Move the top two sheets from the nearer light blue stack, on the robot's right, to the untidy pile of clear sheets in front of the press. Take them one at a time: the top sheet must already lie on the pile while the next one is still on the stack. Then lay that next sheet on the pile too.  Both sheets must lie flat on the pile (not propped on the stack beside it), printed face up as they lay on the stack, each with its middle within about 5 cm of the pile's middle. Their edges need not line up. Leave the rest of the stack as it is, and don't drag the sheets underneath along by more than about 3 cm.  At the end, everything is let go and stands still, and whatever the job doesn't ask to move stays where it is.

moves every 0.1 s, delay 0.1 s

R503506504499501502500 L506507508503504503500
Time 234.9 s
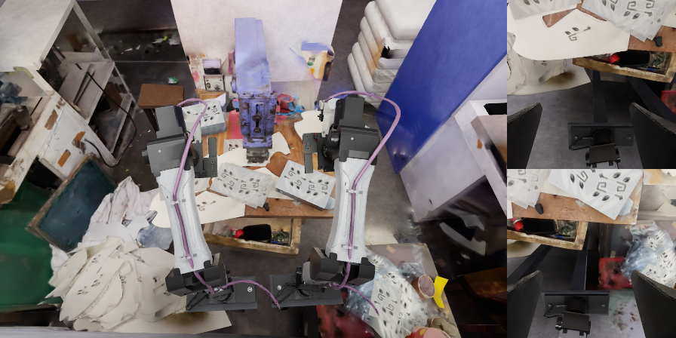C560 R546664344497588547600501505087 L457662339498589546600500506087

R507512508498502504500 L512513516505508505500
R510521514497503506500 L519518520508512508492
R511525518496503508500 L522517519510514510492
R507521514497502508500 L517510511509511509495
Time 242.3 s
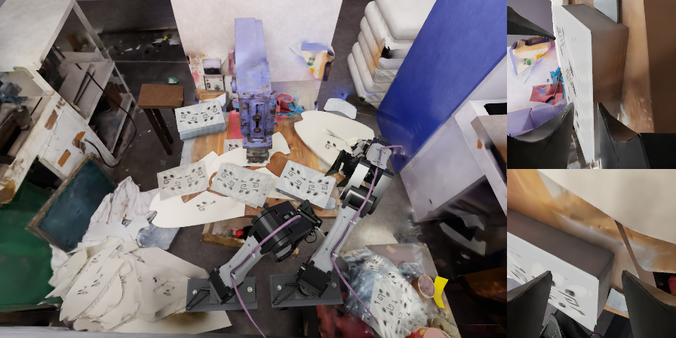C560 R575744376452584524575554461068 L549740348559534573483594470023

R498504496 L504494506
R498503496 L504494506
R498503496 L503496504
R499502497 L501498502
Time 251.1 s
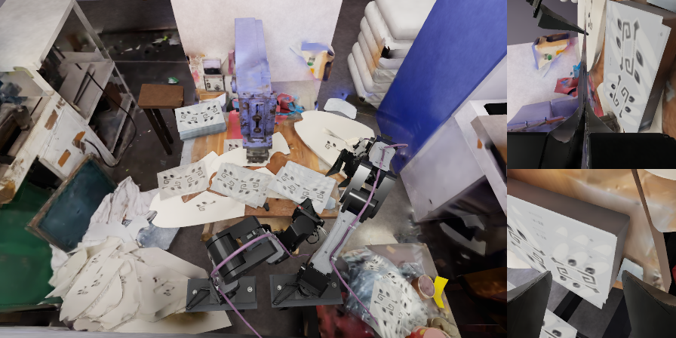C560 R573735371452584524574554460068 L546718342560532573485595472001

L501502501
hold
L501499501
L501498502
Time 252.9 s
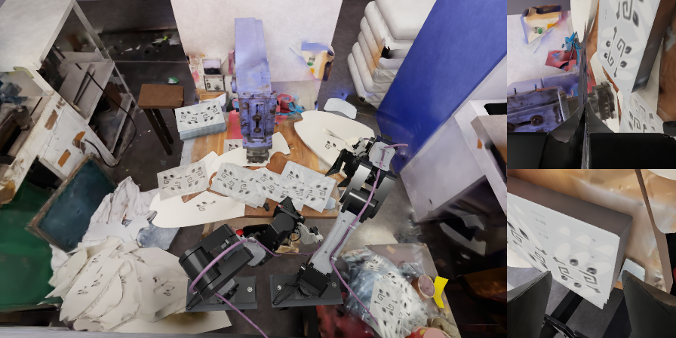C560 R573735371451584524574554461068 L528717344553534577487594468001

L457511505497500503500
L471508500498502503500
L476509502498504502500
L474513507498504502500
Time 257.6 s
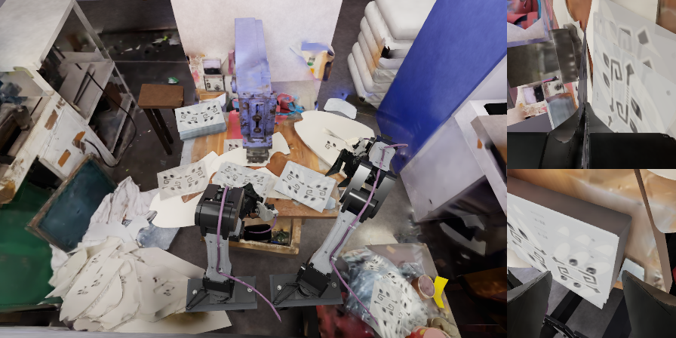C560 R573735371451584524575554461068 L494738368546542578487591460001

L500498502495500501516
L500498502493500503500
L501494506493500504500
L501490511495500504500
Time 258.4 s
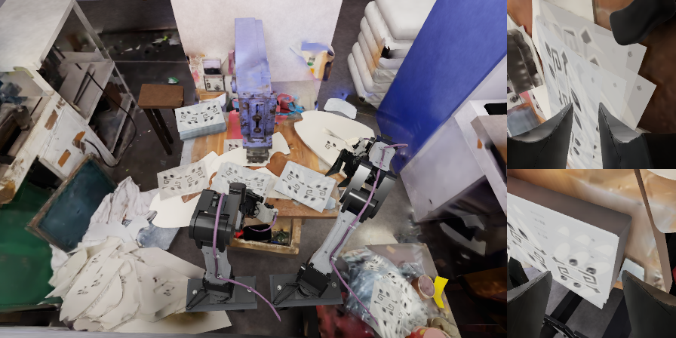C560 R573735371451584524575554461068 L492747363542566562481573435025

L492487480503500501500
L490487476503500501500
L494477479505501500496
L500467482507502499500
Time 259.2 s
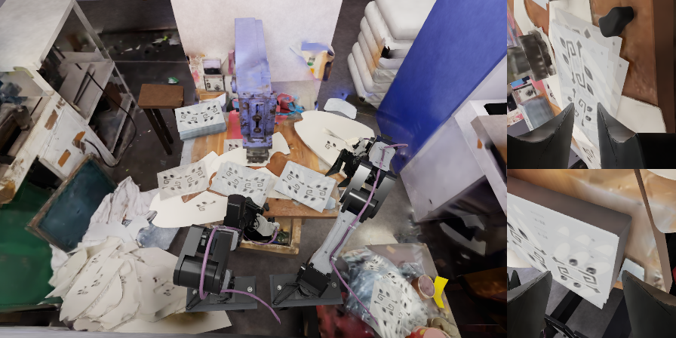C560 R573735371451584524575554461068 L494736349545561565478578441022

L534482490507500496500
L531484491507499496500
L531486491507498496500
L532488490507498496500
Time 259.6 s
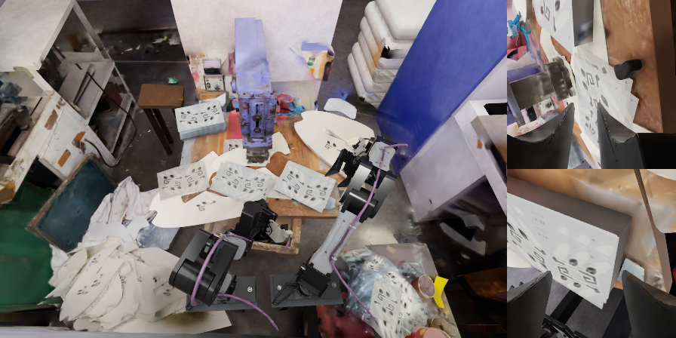C560 R573735371451584524575554461068 L507731346550555567477583450022

L529492490505497496500
R500503499500501500500 L528498488504497497500
R499506498 L530498487505497497500
R498508496499502500500 L528499489504497497500
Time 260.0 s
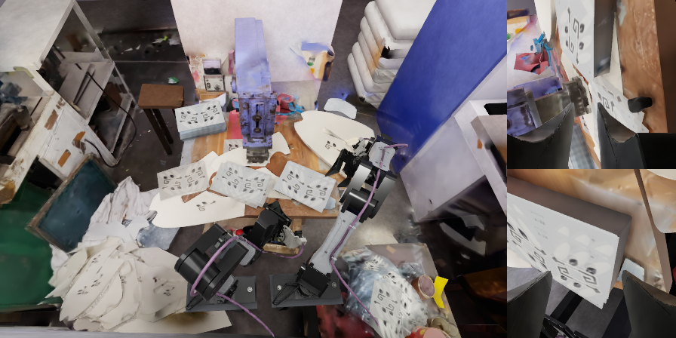C560 R573735371451584524575554461068 L518728342555548569478588457022

R497511494 L530500491505497496500
R497511492498503501500 L535497493507498495500
R497509492498503501500 L535496494506499495500
R497507493498503501500 L534496504506499495500
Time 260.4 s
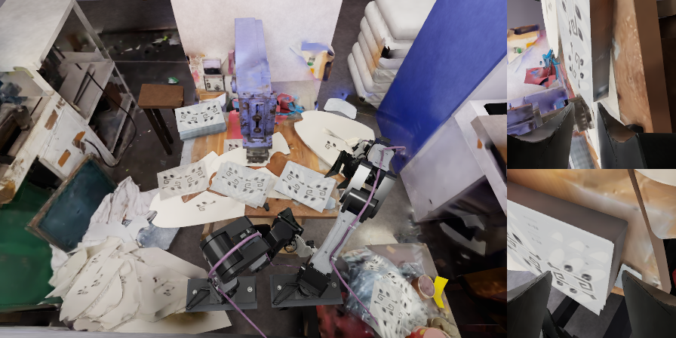C560 R573738371452584524574554461068 L529731337558543569478590462022

R498506493499503500500 L531495511506499494500
R499505494499503500500 L529497513505500495500
R499503493499503500500 L526497510505501495500
R500501495 L523495508505501496500
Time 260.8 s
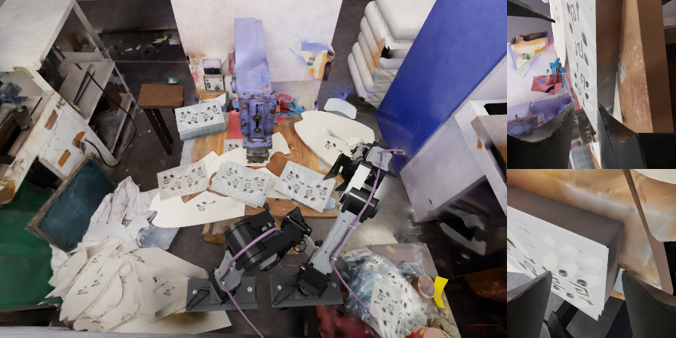C560 R572741370452584524574554459068 L537732338560539570480592466022

R500499495 L520496508504502497500
R500497496 L517495509504502498500
R501497496 L515494510504502497500
R500497496 L515494509503502497500
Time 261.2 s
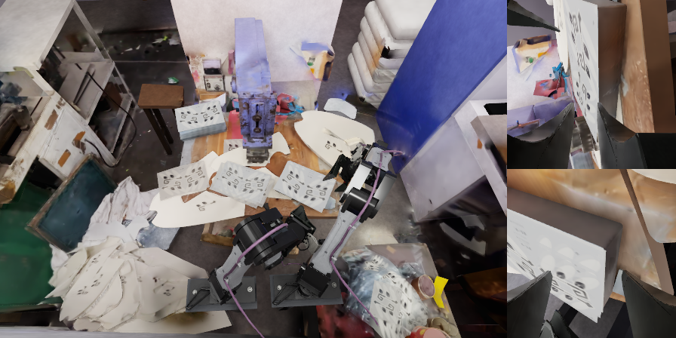C560 R572742370452584524573554458068 L542734340561536571481593469022

R501497496 L514495510503502497500
R501495497 L514495511503502497500
R502493500 L512494510503502498500
R501494502 L511493507503502498500
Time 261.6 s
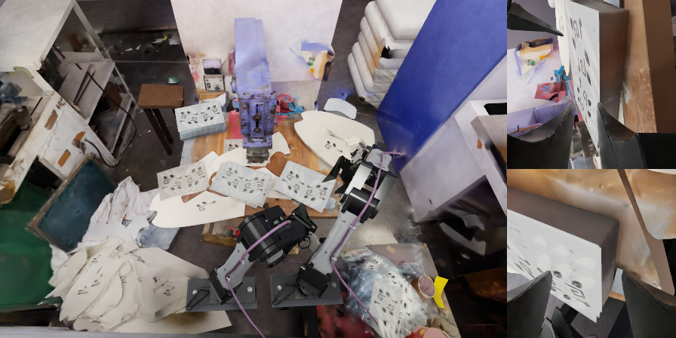C560 R571743368452584523572554457068 L543735342562535570482594470022

R500497501 L510492505502501497500
L510492505502501497500
L509492505502501497500
L509492505502501497500
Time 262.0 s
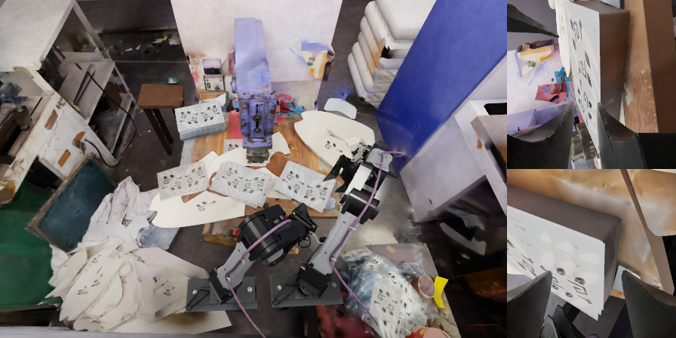C560 R572741369453584525573554457068 L544735343562535570481594470022

L506494503
L504497502
L502498501
hold
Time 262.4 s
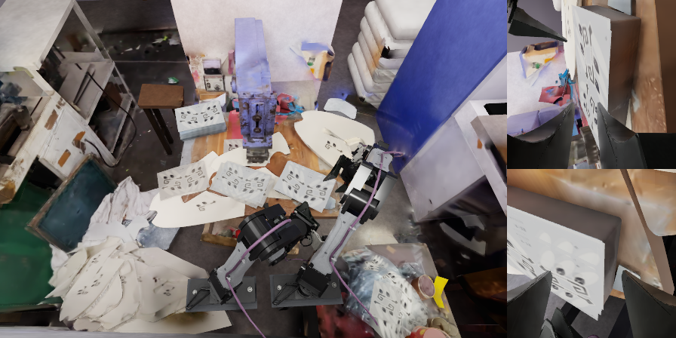C560 R572741369453584525573554457068 L546733344564532570483594472022

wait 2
L500508500
L500516501
L499523501
L499524501
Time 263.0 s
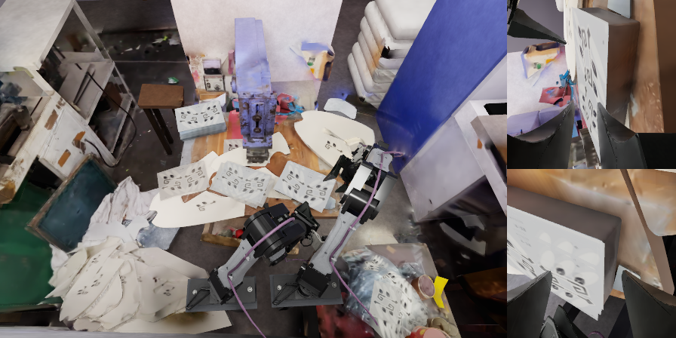C560 R572741369453584525573554457068 L546734344564530570485595473022

R500504500500501500500 L501513502
R501508500 L501506503
R500509499 L503499506
R500509499 L503498507
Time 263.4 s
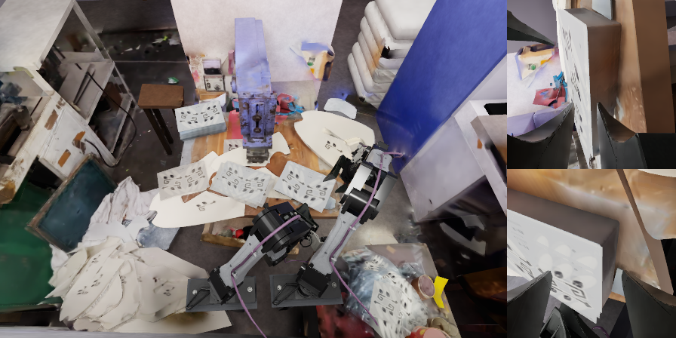C560 R572742369453585526573553457068 L547740345564531570484595473022

R499509498 L504498507
R499509498 L504496506
R499510498 L505493506
R499510498 L505492507
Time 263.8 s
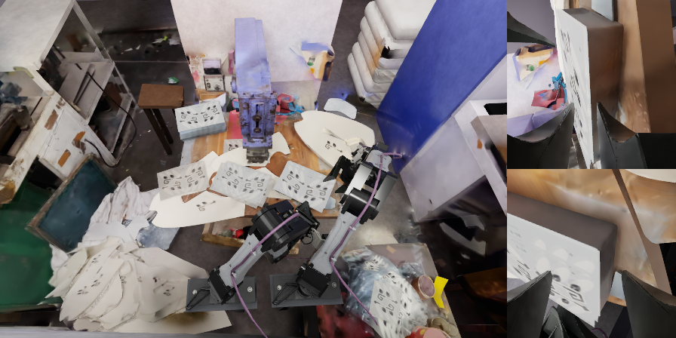C560 R572743369454585526573553458068 L548740347564533570483594472022

R499510497498501502500 L504491506
R499510497498501502500 L503489504
R499509497498501502500 L502490502
R499509497498501502500 L502490501
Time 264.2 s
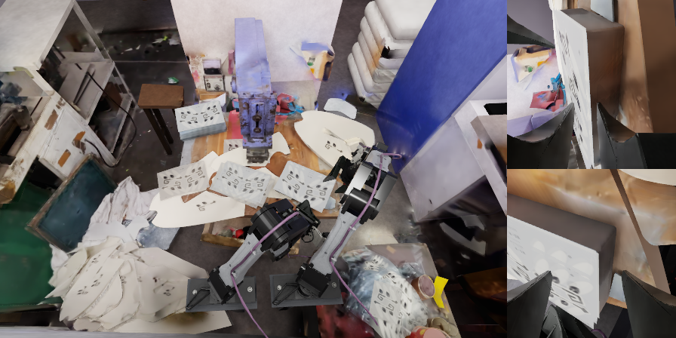C560 R572744369454585527573553458068 L548741349563534570482594471022

R499509497497501502500 L502490501
R499508497497501502500 L502490502
R499508497498501502500 L502491501
R499508498 L501494501
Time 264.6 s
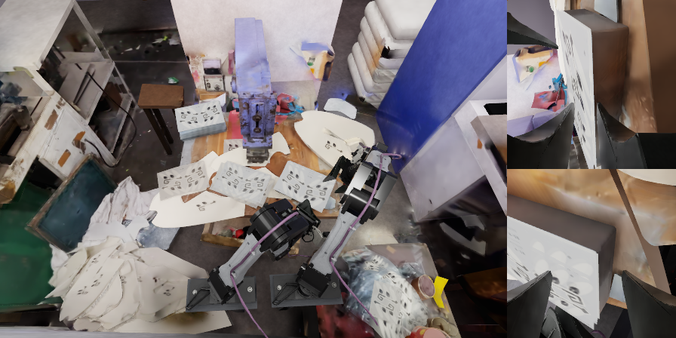C560 R572744369454585527573553457068 L548740349564533570482594471022

R499507498 L500497500
R499504499
hold
hold
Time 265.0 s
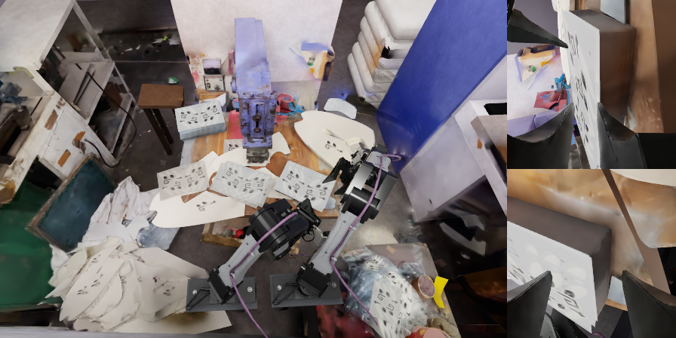C560 R572745369453584526572554456068 L549739349564532570483595472022

hold
R497502496
R494503491
R491502486
R491501482498499498500
R492500480497498496500
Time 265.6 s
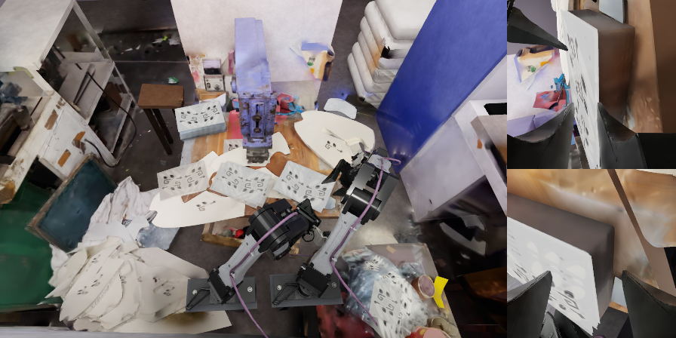C560 R570746367450581529568558455068 L549739349564533570483594472022

R493500481498497495500
R495500481498497494500
R496500482498497494500
R496501482497497494500
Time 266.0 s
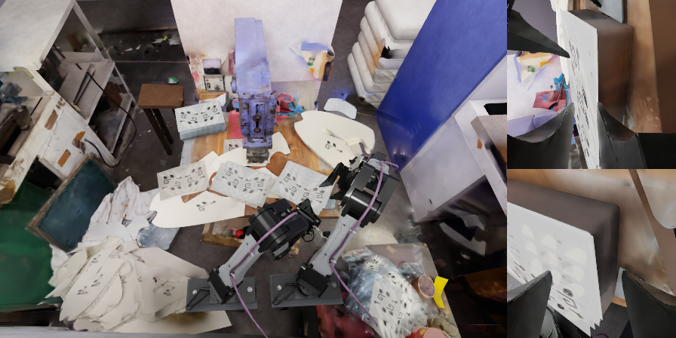C560 R567746363449581530567559454068 L549739349564533570483594472022

R500500488498497494500
R500501487498497494500
R499501486498496494500
R498501485498496494500
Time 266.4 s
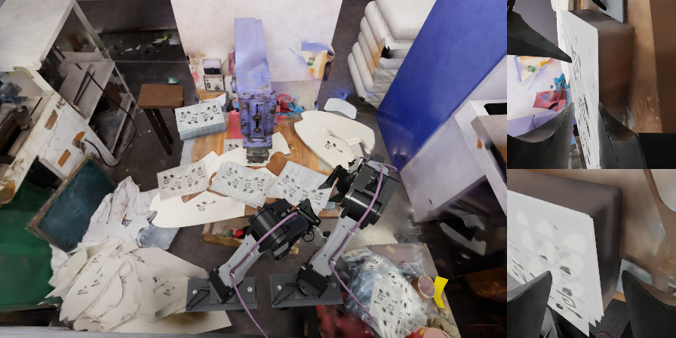C560 R566746361449581529567559454068 L549739349564532570483594472022

R499501486498496493500
R500501487498496494500
R500501488497496494500
R502501490497497494500
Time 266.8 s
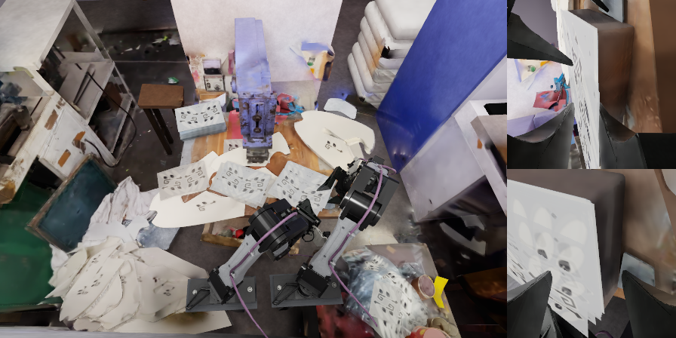C560 R565745360449581530567559454068 L549739349564533570483594472022

R502501490497497494500
R502501490498496494500
R502501490498496494500
R502501490498496494500
R502501491498496494500
R503502493498497494500
R503502493498497494500
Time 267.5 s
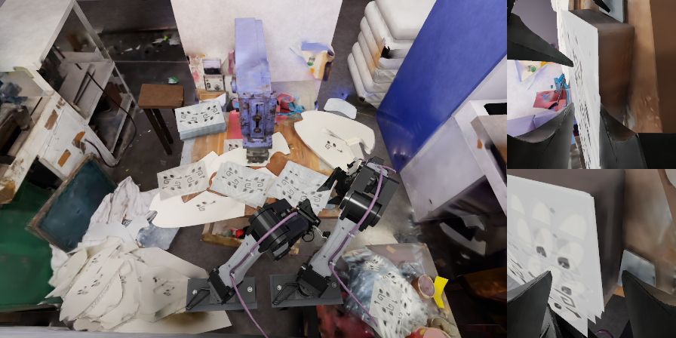C560 R564745359449581529567559454068 L549739349564532570483594472022

R503502494498497495500
R503502496498497495500
R503502496498497495500
R503502497499498496500
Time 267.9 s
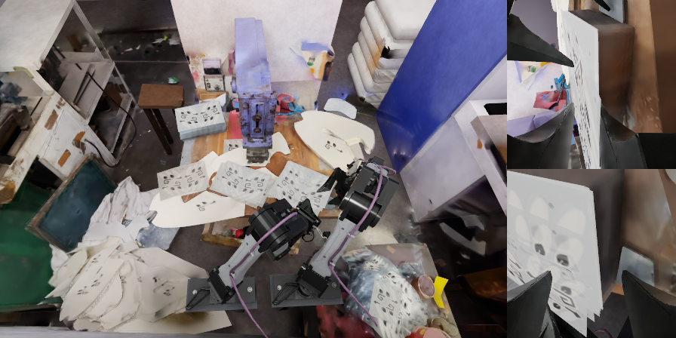C560 R565745358450582529568558455068 L549739349564532570483594472022

R503502497499498496500
R503502496498498496500
R504502503498498496500
R506502510498498496500
R508503515499498496500
R507503515
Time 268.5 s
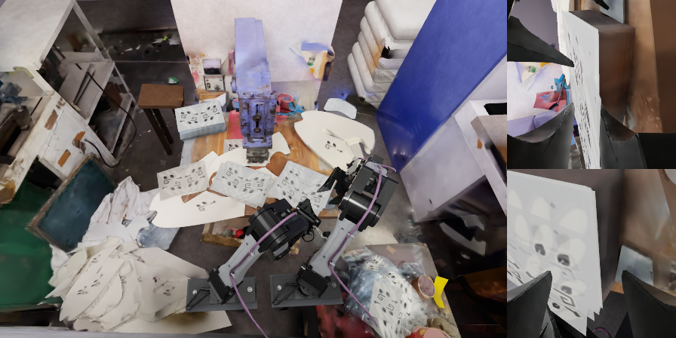C560 R565745358452583526570555455068 L549738349564532570483594472022

R505504512 L498501497
R504504509 L497501495
R503503509 L495502492
R503504508 L494502492
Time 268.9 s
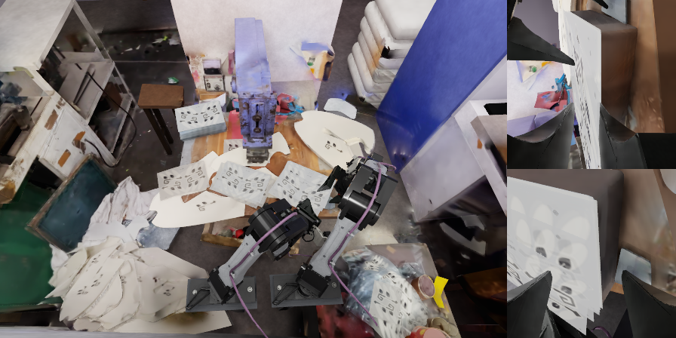C560 R565745359452584526571554455068 L549738349564531570484595472022

R501504506 L492503491
R500504503 L491504489
R499504502 L492504489
R499504502 L494504491
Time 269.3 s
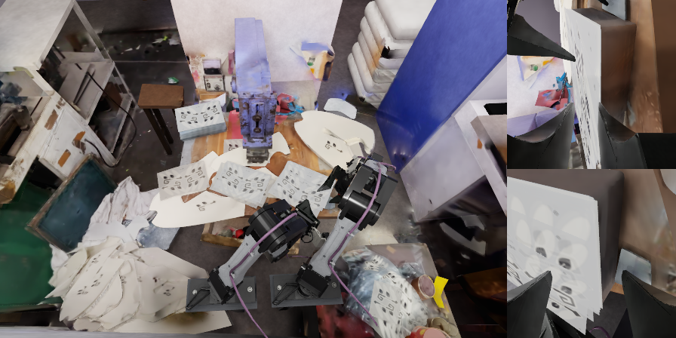C560 R565745359452584526571554455068 L547738348564531570484595473022

R500503503 L496503493
R501502504 L497502494
R501502504 L497502494
R501502504 L497502494
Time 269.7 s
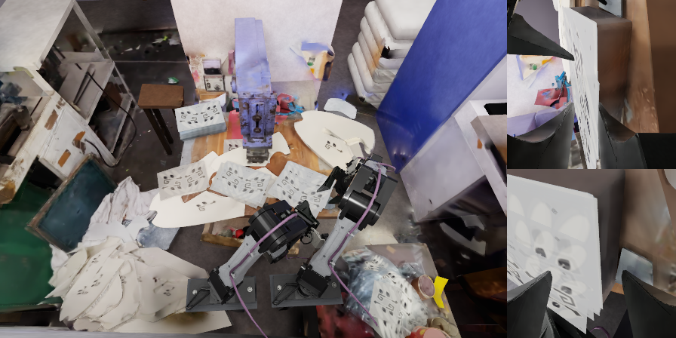C560 R565745359451584526571555455068 L547738347564532570483595473022

R501502504 L498502496
R501502504 L499502497
R501502504 L499503498
R501502503 L499503498
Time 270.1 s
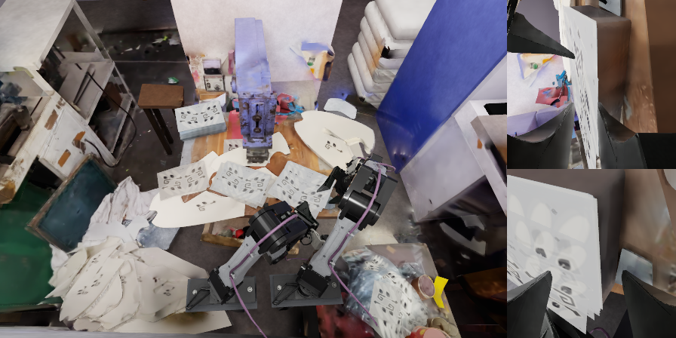C560 R565745359451584526571555455068 L546738346564531570483595473022

R501502503 L499503499
R501502503 L500503499
R501502503 L500502500
R501502504
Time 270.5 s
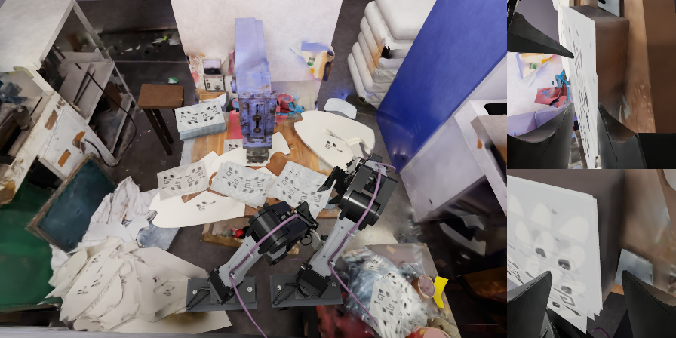C560 R565745359451584526571555455068 L546738346564532570484595472022

R501502503
R501502503
R501502504
R501502503
R501502503
R501502503
R501502504
R501499502 L498498498
R501496501 L497494496
R501486501 L497490495500500501492
R501476501 L499484497501500500492
R501469503 L500480497501501499481
R502465507503501499500 L498480497501500499485
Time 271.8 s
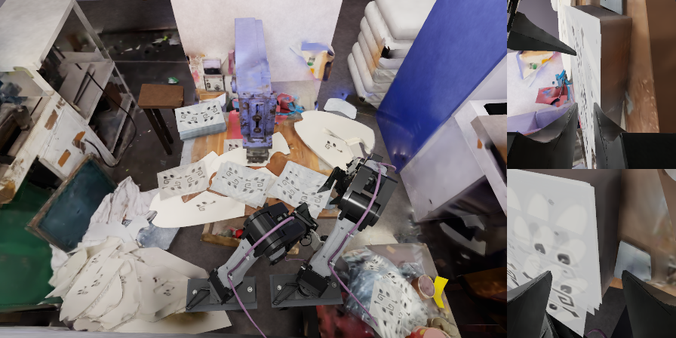C560 R565745358453585524572553454068 L546736345564533570482594472015

R507467520506501499500 L498476497
R511471529507501500500 L497476496
R511476530508501500500 L499475497
R508484528506501502500 L499480498
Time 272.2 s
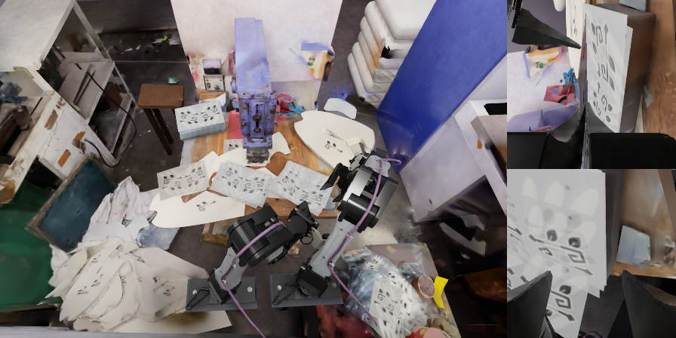C560 R568738359455587523574550454068 L545727344564532570483595472001

R505492523504501504500 L498489497
R504496523503501504500 L498491497
R503495521503501504500 L498492497
R502493521504501504500 L498493498
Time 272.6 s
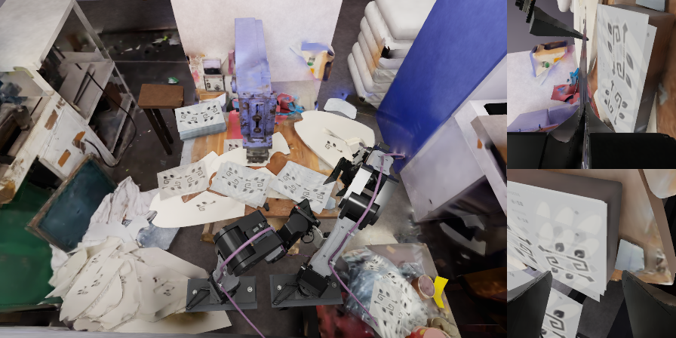C560 R571737363456587523574550454068 L545722344565531570484595473001

R501492520504501504500 L497495498
R501492519504501504500 L498495498
R501493519504501504500 L498494498
R500494518504501504500 L498496499
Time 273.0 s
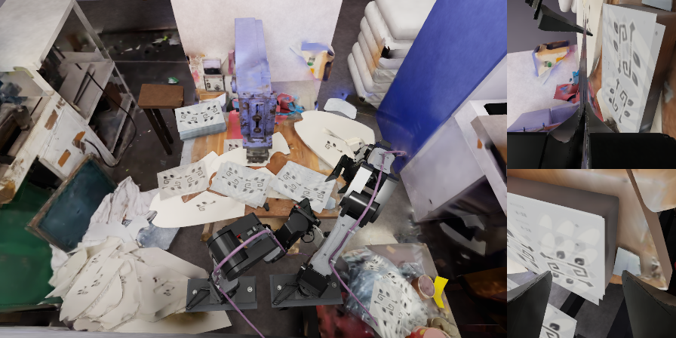C560 R573737366456587524574549455068 L545720343565531570484595473001

R498493515503501504500 L498497499
R496493513503501504500
R496493512503501504500
R496493512504501504500
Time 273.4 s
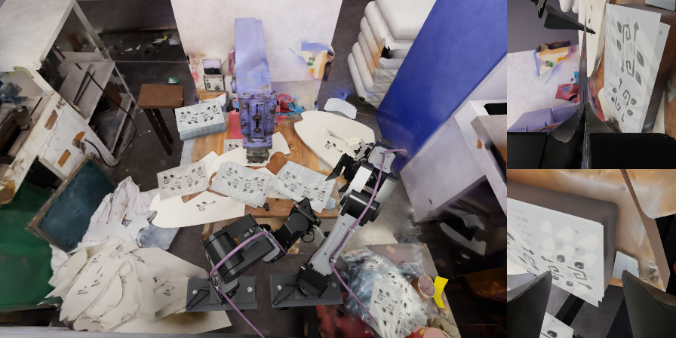C560 R573737367457587523574549455068 L545718343565531570484595473001

R496493512504501504500 L499502500
R495493510503501505500
R495494508503501504500
R496497504502501503500
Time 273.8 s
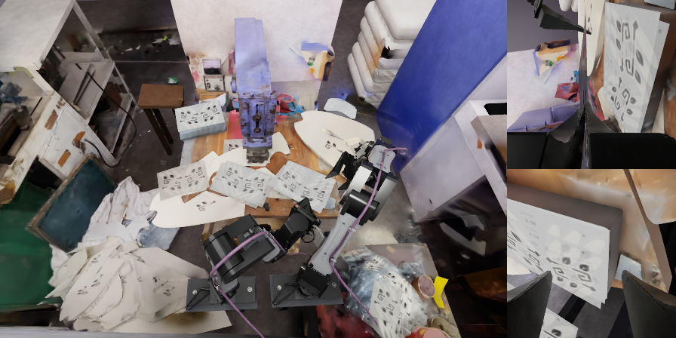C560 R573736369456586525574551456068 L545718343564531570484595473001

R498498502
hold
hold
hold
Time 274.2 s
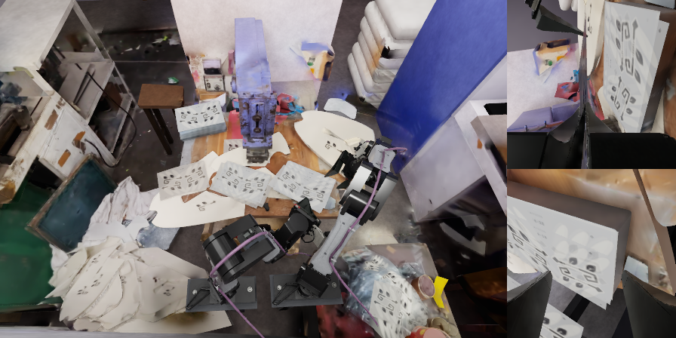C560 R572735370453584527572554456068 L545718343564531570484595473001

hold
L485500499499499501500
L470499499498497501500
L473498499499497501500
L469497503499496500500
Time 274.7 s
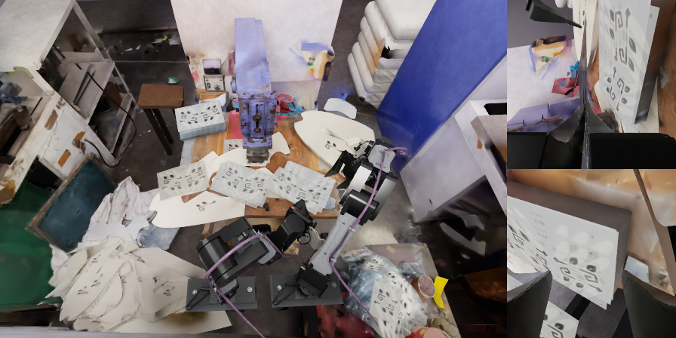C560 R572735370453584527572554456068 L540719342562533571482594471001

L464501503498496501500
L456501503497495501500
L459501506498496500500
L461503509498497500500
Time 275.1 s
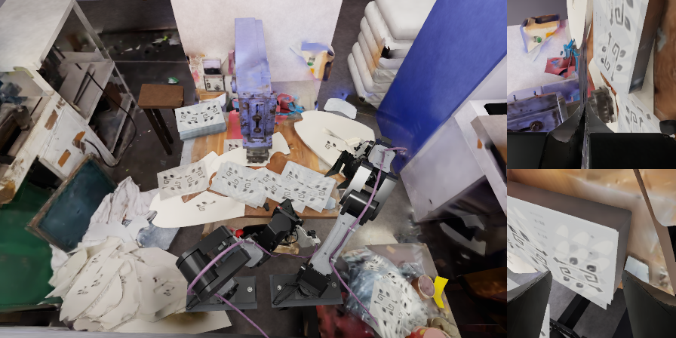C560 R572735370453584527572554456068 L528719342557536574483593468001

L462507511498498501500
L464510513498500502500
L467511516499501502500
L469512517499502502500
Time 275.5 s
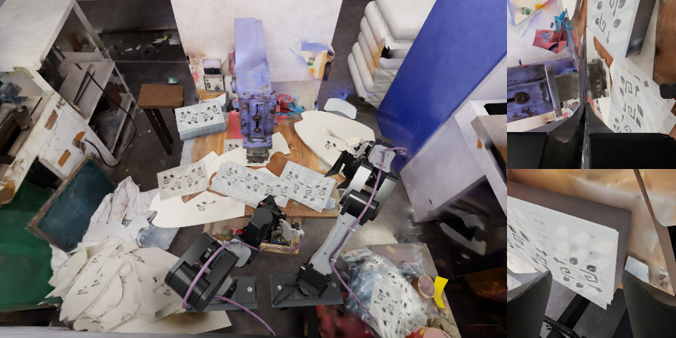C560 R572735370453584527572554456068 L512720348550537578488592464001

L472516518498503503500
L473519518497503503500
L475518520498504502500
L481517524500504501500
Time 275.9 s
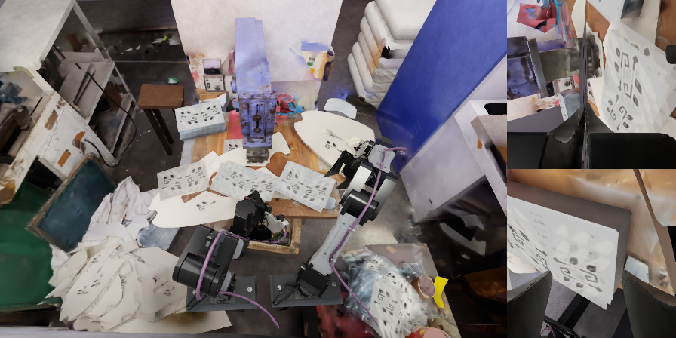C560 R572735370453584527572554456068 L499725354545541580489591460001

L488515526501505501500
L493512525501505501500
L495509521502504501500
L496506518503504501500
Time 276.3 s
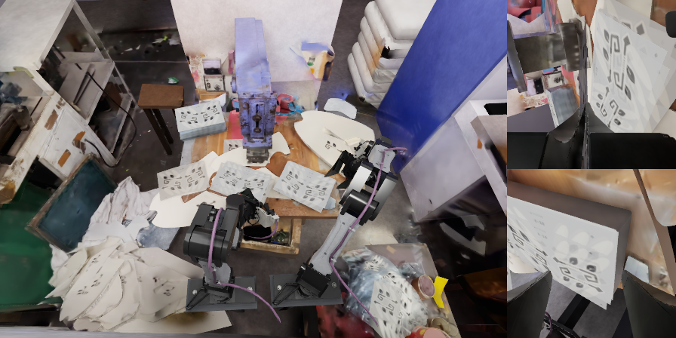C560 R572735370453584527572554456068 L492731360544543579489590457001

L499507515502503501500
L501507513502503501500
L503506513502503501500
L502506512502503501500
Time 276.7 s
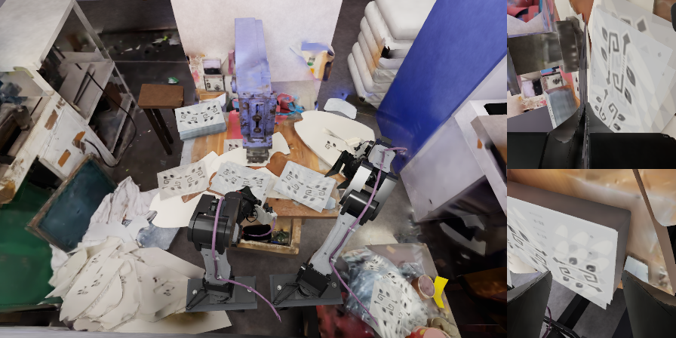C560 R572735370453584527572554456068 L492734363545543579489590458001

L502505512502503501500
L502505511502502501500
L502505511502502500500
L501504509502502500500
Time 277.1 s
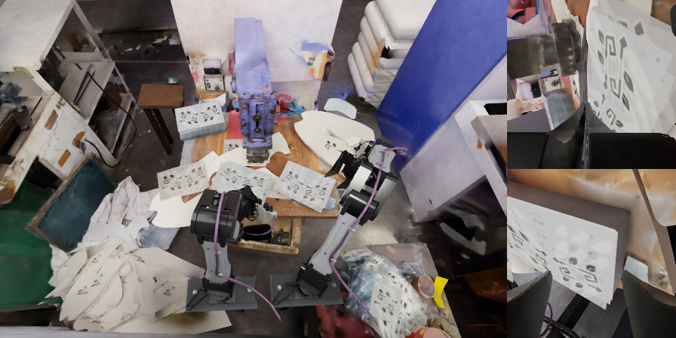C560 R572735370453584527572554456068 L492736365545543578488590458001

L501502507
L501500506
L501499506502502501500
L501499506502502501500
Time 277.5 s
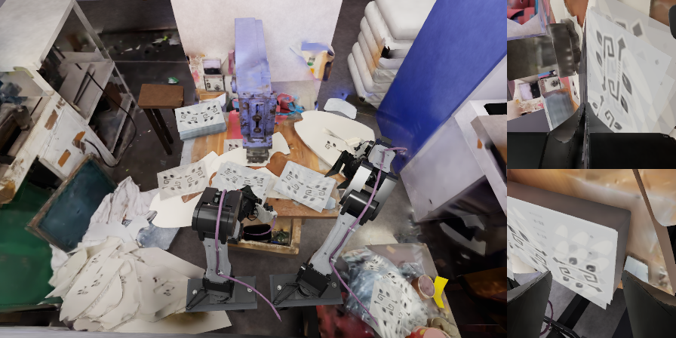C560 R572735370453584527572554456068 L492737365545543578488590458001

L501499506502502500500
L501500505
L500501503
hold
